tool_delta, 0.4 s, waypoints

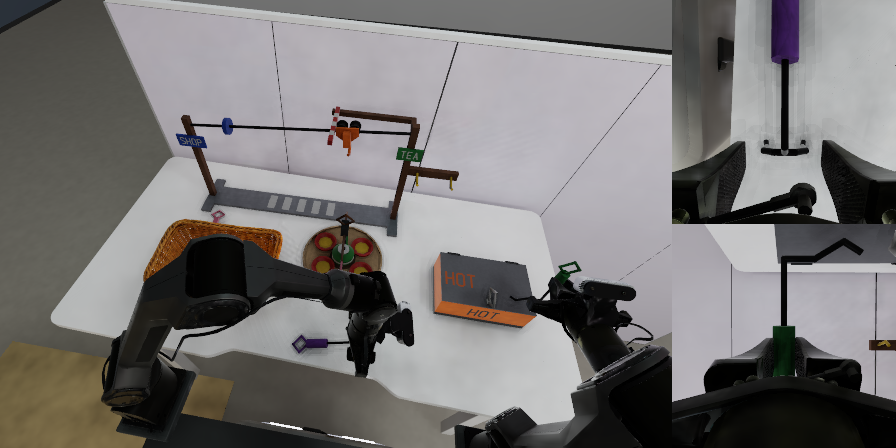R 455 571 311, 16 37 92, -99 0 17, 17. L 70 716 242, -4 100 0, 7 0 100, 57. Camera 758, 2 78 62, 100 -3 0

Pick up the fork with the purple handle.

R500500500500500500483 L500501515500499500501
